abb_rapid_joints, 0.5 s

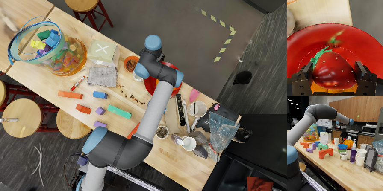R joints -182 -41 52 -97 -99 -70, 793 68 100, -7 -16 -98, 93 -38 0, 51. Camera 497 30 1078, 11 4 -99, 38 -92 0
MoveAbsJ [-181.9,-40.7,51.7,-97.3,-99.4,-69.6], vmax, fine, tool0;
g_MoveTo 51.3;

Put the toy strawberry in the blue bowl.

MoveAbsJ [-181.1,-47.4,58.0,-98.9,-99.9,-80.8], vmax, fine, tool0;
g_MoveTo 11.3;
